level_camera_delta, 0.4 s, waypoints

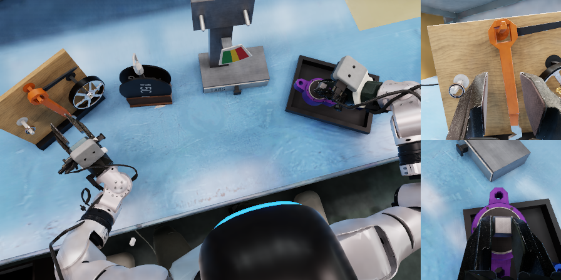R 253 610 303, -60 66 44, 49 -13 86, 16. L -311 580 205, -65 -31 70, 70 10 70, 28. Camera 720, 0 96 28, 100 0 0

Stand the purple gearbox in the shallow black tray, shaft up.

R520521507487505502484 L500500500500500500501
